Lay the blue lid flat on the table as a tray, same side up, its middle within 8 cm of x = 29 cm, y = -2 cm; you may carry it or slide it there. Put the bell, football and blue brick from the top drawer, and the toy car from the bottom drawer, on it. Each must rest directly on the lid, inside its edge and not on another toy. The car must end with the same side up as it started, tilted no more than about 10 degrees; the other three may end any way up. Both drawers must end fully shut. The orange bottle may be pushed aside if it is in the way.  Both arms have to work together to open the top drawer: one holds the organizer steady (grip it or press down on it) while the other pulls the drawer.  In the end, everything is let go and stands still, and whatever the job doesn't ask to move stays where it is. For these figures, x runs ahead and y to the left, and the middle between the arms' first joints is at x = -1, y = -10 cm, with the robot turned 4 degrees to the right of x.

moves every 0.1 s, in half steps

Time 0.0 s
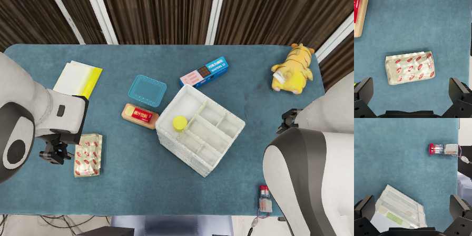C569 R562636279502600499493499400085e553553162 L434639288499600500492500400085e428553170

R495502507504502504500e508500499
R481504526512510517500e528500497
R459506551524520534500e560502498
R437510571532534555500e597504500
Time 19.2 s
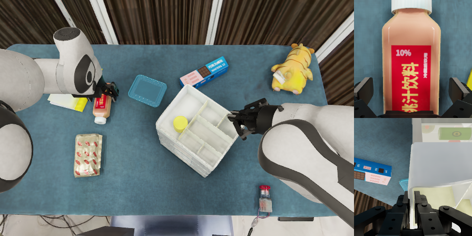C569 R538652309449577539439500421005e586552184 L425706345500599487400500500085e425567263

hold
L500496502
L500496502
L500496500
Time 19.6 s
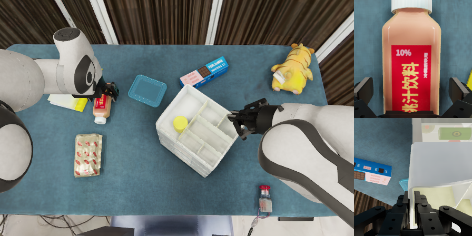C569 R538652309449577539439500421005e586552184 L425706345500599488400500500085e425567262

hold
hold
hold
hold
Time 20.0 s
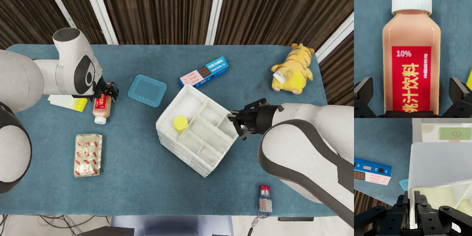C569 R538652309449577539439500421005e586552184 L425705345500599488400500500085e425567262

hold
L500470502
L498438502
L502412502
L508398499
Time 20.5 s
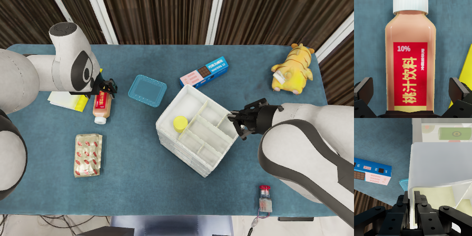C569 R538652309449577539439500421005e586552184 L425698346499599489400499500085e426564259

L535406504499500492500
L562422512500500482500
L586454517499500476500
L597480524499502472500
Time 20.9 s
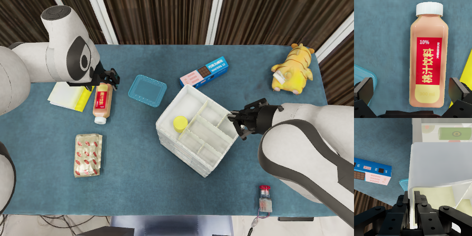C569 R538652309449577539439500421005e586552184 L431687347504600491400504498085e427559253

L598496530499502470500
L573504529499504476500
L572506537499504474500
L577510542501504472500
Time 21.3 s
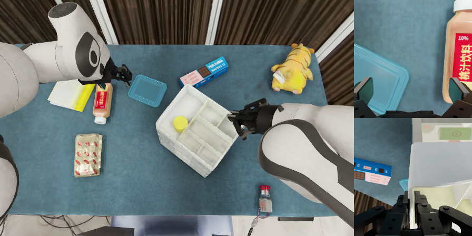C569 R538652309449577539439500421005e586552184 L445685349515599493401515498085e428560253

L588510549503504470500
L573512545501504474500
L575512548503502474500
L580510552503502472500
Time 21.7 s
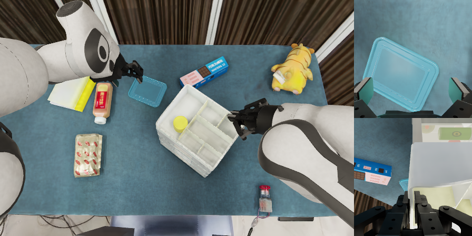C569 R538652309449577539439500421005e586552184 L457685353525597494403525498085e429562256

L590508555505502467500
L573508549505502473500
L576510550505502471500
L580508550505502471500
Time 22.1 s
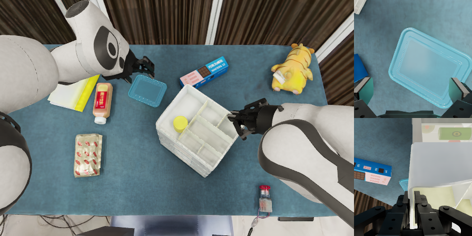C569 R538652309449577539439500421005e586552184 L468685357535594496406535498085e429564259

L588506553505502469500
L576506550505502471500
L569506547505502473500
L559506544505502475500
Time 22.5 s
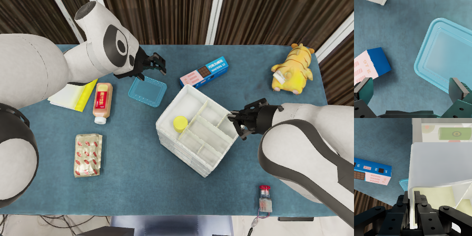C569 R538652309449577539439500421005e586552184 L479685361544590498410544498085e429567263

L553504543504502477500
L546502539504502477500
L540502538504502479500
L534502535504504481500
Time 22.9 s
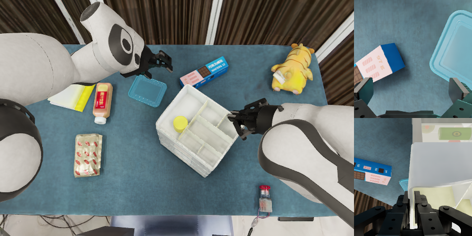C569 R538652309449577539439500421005e586552184 L485685363548587499413548498085e429570265

L530502533504504483500
L527502531504502483500
L527502531504502483500e473532527
L529502531502502484500e471532527
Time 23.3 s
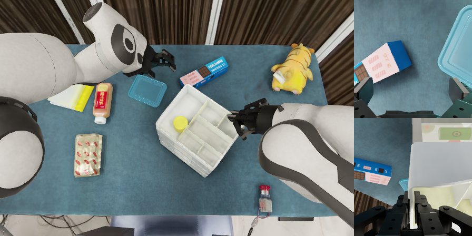C569 R538652309449577539439500421005e586552184 L488685364551586499414551499085e429571266

L523502530502502484500
L513502529503502488500
L507504527503502490500
L504502524503502492500
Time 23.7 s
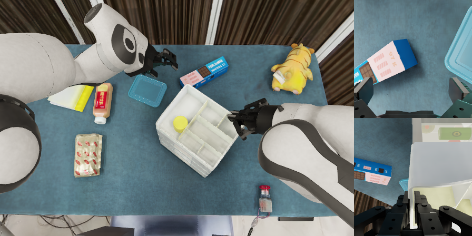C569 R538652309449577539439500421005e586552184 L490685365554584500416554498085e427572267

L504502522503504492500
L506502521503504492500
L504502520501504494500
L502504516
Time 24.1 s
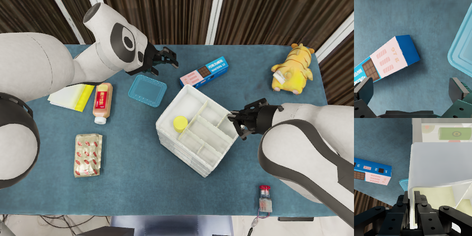C569 R538652309449577539439500421005e586552184 L490685367556583500417556500085e426574269

L501504508
hold
L501498494
L501496492
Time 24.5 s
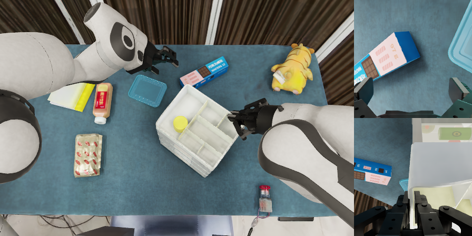C569 R538652309449577539439500421005e586552184 L490686368557582500418557500085e425576270

L499494494
L497496494
L497496494
L496496496
L496496496
L496496496
L496496496
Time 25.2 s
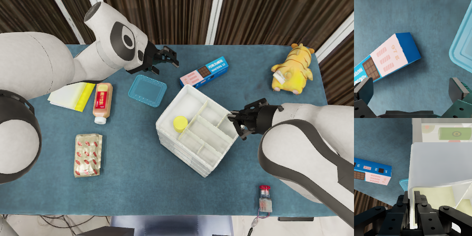C569 R538652309449577539439500421005e586552184 L491685368557582499418557501085e426575270

L496498496
L495500494
L497502494
L497502494
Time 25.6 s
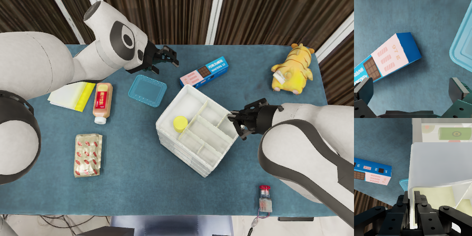C569 R538652309449577539439500421005e586552184 L491685368557582499418557501085e426575270

L498502496
hold
hold
hold
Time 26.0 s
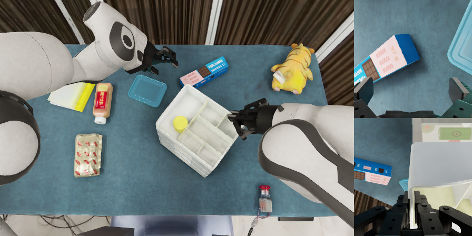C569 R538652309449577539439500421005e586552184 L490685368556583499417556501085e426575269

hold
hold
L490528501
L478554502
L468578505
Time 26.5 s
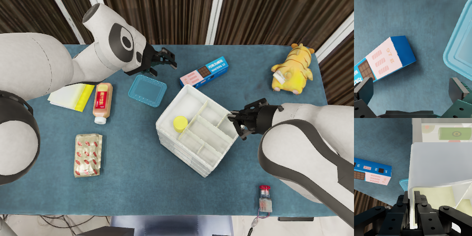C569 R538652309449577539439500421005e586552184 L489686367556583499417556500085e425575269

L465596510
L477594514506502495500
L488586517506502495500e468562540
L500572518506502495500e468560536
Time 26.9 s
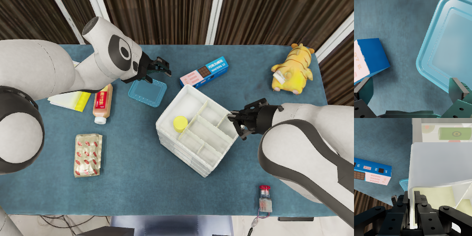C569 R538652309449577539439500421005e586552184 L483699366554584498416554498085e423580273

L506560519505502493500
L506536503505502491500
L503520488505500491500
L496514464505502493500
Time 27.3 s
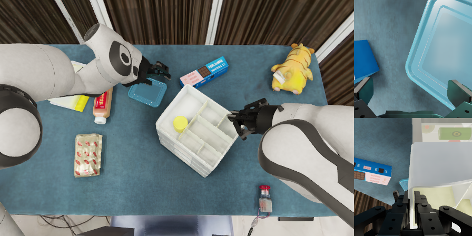C569 R538652309449577539439500421005e586552184 L482704365554584499416554498085e420582274

L490510443503502494500
L484508423504504496500e445476472
L479504414504504496500e438470466
L477500410504504496500
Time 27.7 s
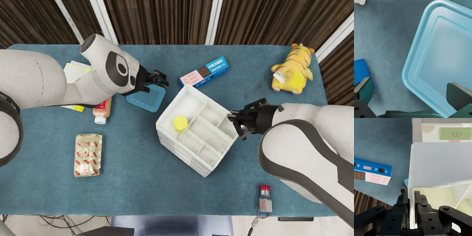C569 R538652309449577539439500421005e586552184 L481705357555583499417555498085e416580272

L474498408504504498500
L473498410506504497500
L477498412506504499500e443472458
L479496412506502497500e439478456
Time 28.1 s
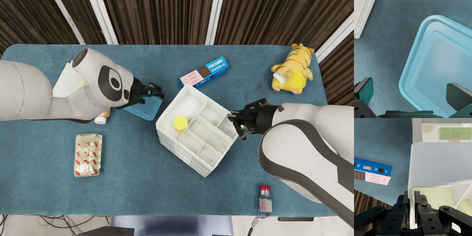C569 R538652309449577539439500421005e586552184 L477705345555583498417555498085e410575266

L479496414506502497500
L477496416
L475498416
L475496418e441488456
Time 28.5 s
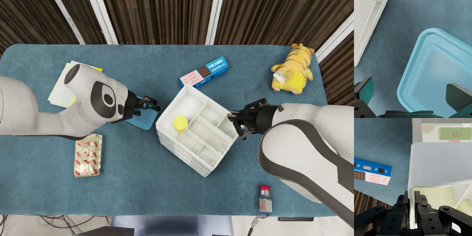C569 R538652309449577539439500421005e586552184 L473706330555583499417555498085e402572260

L477496418506504497500e439492454
L481486430
L484478443
L491458469
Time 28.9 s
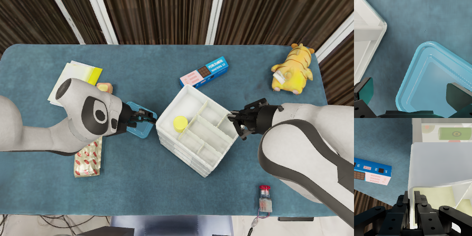C569 R538652309449577539439500421005e586552184 L470705319556583498417556499085e396570254

L495442490e476474448
L501442530506502501500e487486469
L502448562
L505460588
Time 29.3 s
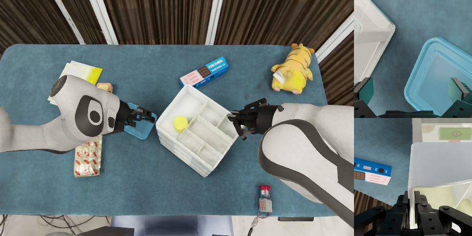C569 R538652309449577539439500421005e586552184 L469699319555583499417555500085e395567249

L511468601
L512476599
L514484577
L515490567
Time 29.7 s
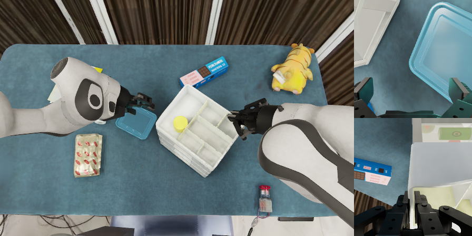C569 R538652309449577539439500421005e586552184 L469695331554584499416554500085e397567252

L514494559501500494500
L512494555501500492500
L512496553501500492500
L513498551501498492500
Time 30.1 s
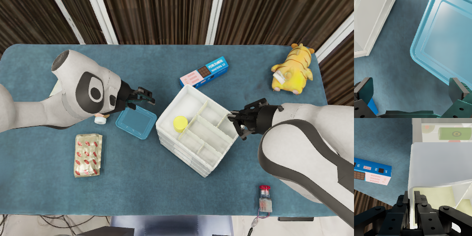C569 R538652309449577539439500421005e586552184 L469694335553585500415553501085e399568254

L515498549499498492500
L517500546499500492500
L517498546499500492500
L517498546501500492500
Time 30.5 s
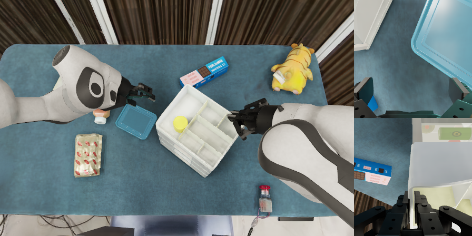C569 R538652309449577539439500421005e586552184 L469693338553585499415553500085e399569255

L516500539501500492500
L515502533501500492500
L513504527501500492500
L513504525501500492500
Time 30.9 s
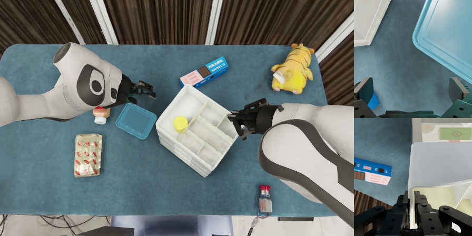C569 R538652309449577539439500421005e586552184 L470693341554584500416554501085e399570256

L512504523499500492500
L510504515499500494500
L507502509
L504500504
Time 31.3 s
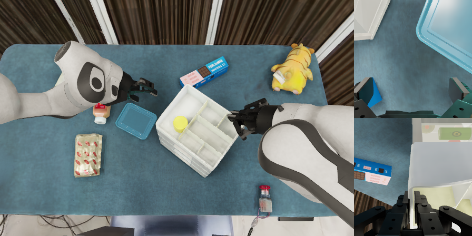C569 R538652309449577539439500421005e586552184 L471694343556583500417556500085e397573258

hold
L498496496
L498496496
L496496496
L496496496
L496496496
L496496496
L496496496
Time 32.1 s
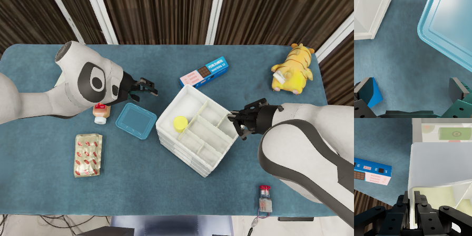C569 R538652309449577539439500421005e586552184 L472694344557582500418557500085e397574259

L496496496
L497496494
L497498494
L499500492
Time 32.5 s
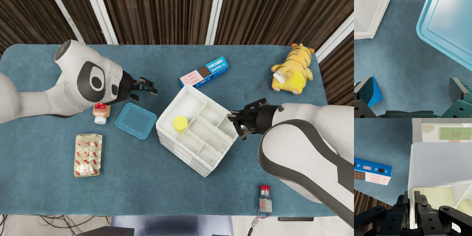C569 R538652309449577539439500421005e586552184 L471693344556583500417556501085e397573258

L501502494
L502502496
hold
hold
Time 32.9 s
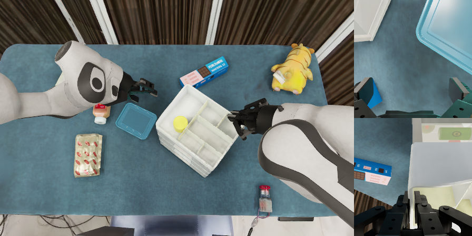C569 R538652309449577539439500421005e586552184 L471694343556583499417556501085e398572258

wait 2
L502508480
L501516456
L502528443
L502536438
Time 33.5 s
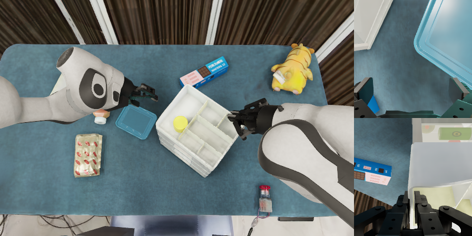C569 R538652309449577539439500421005e586552184 L472697338555583499417555500085e397572258

L499538456
L499538474
L499538492
L498540502506502495500
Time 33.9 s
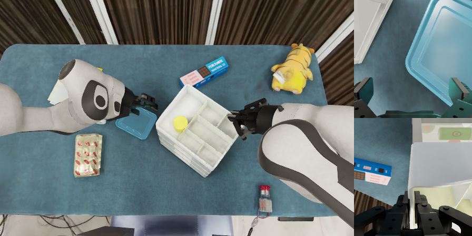C569 R538652309449577539439500421005e586552184 L471701332555584499416555498085e397572257

L497532490506502495500
L499524476505504493500
L495520454503504494500
L487516435503504494500
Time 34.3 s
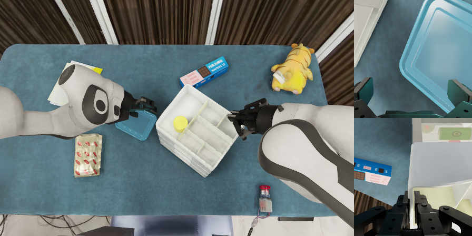C569 R538652309449577539439500421005e586552184 L470703330554584500416554498085e396573257

L484512423503504494500
L479506418503504494500
L477502418504504496500e453494453
L477500418504504498500e457492450
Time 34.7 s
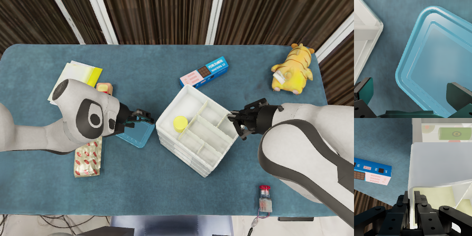C569 R538652309449577539439500421005e586552184 L468705318556583499417556498085e391572252

L478498420506504497500
L478498420
L478498420
L476500420
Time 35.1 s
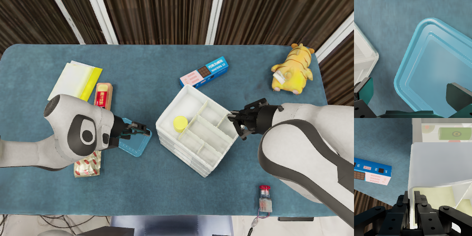C569 R538652309449577539439500421005e586552184 L465705307557582499418557497085e386570245

L479490432506504501500
L482480444506504501500
L487458467506504501500e487474435
L490442483506506501500e493470428
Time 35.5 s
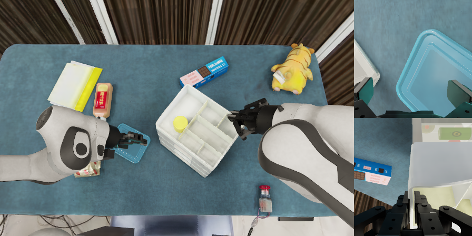C569 R538652309449577539439500421005e586552184 L463703299557582499418557498085e384568239

L491422493504504502500
L492408497
L490430501
L490460499
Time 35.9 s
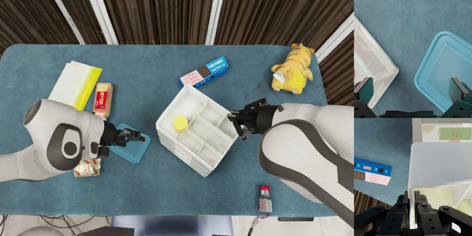C569 R538652309449577539439500421005e586552184 L463691299557582499418557499085e384563227

L492486499
L498496500
L500494502
L499494506
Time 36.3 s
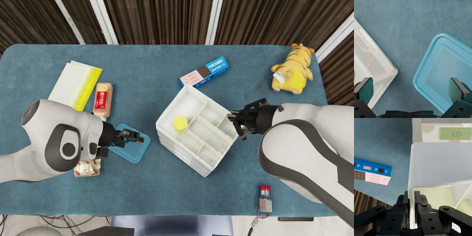C569 R538652309449577539439500421005e586552184 L462691298556583499417556499085e384562225

L499492506
L499494506
L499494506
L498496504
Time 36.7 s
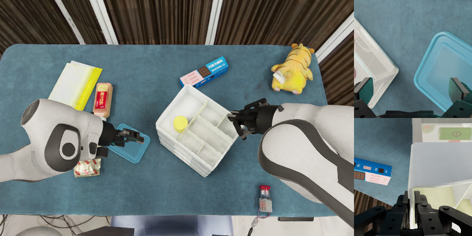C569 R538652309449577539439500421005e586552184 L462690298556583500417556500085e384562225

L498498502
hold
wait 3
L502498500e498502500
L506500497500502500500e496502502
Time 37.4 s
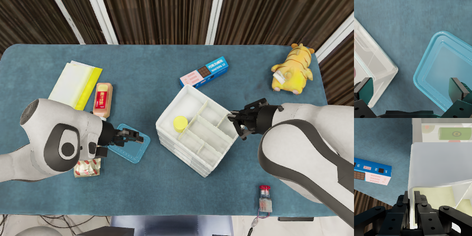C569 R538652309449577539439500421005e586552184 L462690298556583500417556500085e384562225

L511500493500504500500e496504502
L519500488498508502500e494506505
L526502481498512502500e491508509
L536502474498514504500e489512511
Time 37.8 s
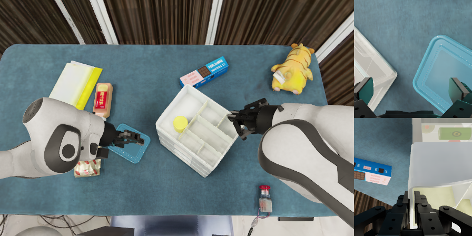C569 R538652309449577539439500421005e586552184 L462690297553585497415553504085e384562225

L543502469498516504500e486516516
L550502463498518504500e482520518
L556502456498520502500e478524520
L559504452498522502500e474528523
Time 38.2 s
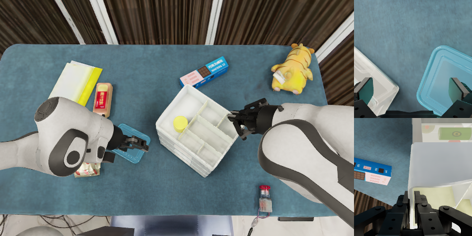C569 R538652309449577539439500421005e586552184 L465691293547588492413547511085e384562226

L559504450500522504500e472530523
L557506448501524506500e470534525
L557508446503524506500e469536527
L553510446505524506500e469538529
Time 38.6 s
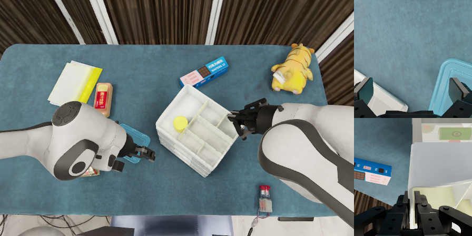C569 R538652309449577539439500421005e586552184 L471693286536593489410538524085e383564229

L551512446507522507500e469538531
L549514449509522507500e469540533
L547516451511522507500e470542537
L546516455513522507500e470544539
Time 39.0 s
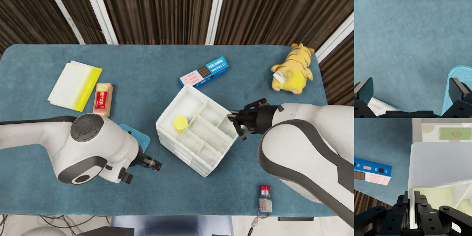C569 R538652309449577539439500421005e586552184 L474695280525597493410526536085e381567233

L546516459517520504500e472546539
L546514463519518504500e472546541
L547514467520518502500e474548541
L549512471522516500500e474548543
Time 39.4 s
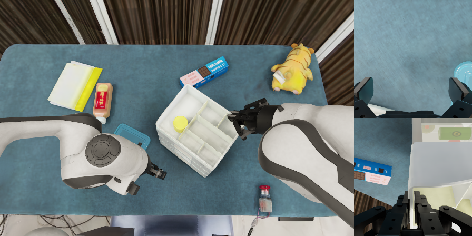C569 R538652309449577539439500421005e586552184 L477697279517598506413513547085e380570236

L552510474522516496500e476550543
L552508478523514494500e476550543
L554506480523514492500e478550542
L556504482523512490500e480550542
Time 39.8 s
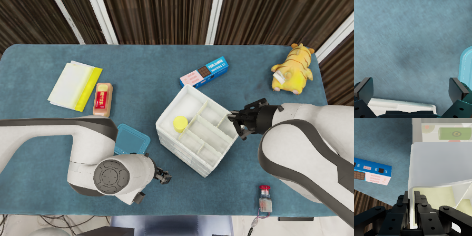C569 R538652309449577539439500421005e586552184 L481698280517596523415502553085e379573240

L558500482521512486500e482550540
L560498480520512484500e482548540
L560496480518512484500e484548538
L558496478516510484500e486546538
